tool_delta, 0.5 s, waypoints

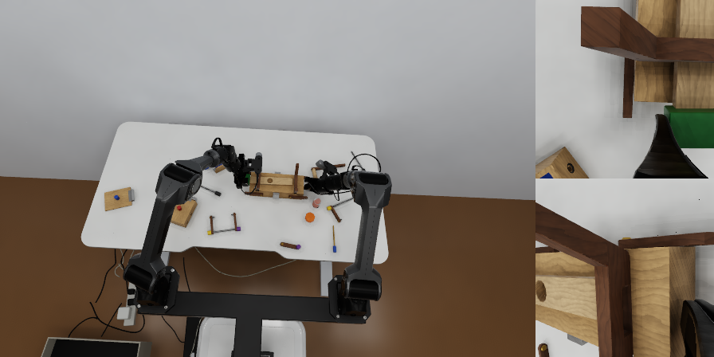R 189 1152 567, -56 77 30, 78 61 -10, 0. L -62 1128 588, 23 97 0, -4 1 -100, 44. Camera 1200, 2 89 46, 100 -2 0

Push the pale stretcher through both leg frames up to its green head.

R495499500499502504500 L505498500498499503456
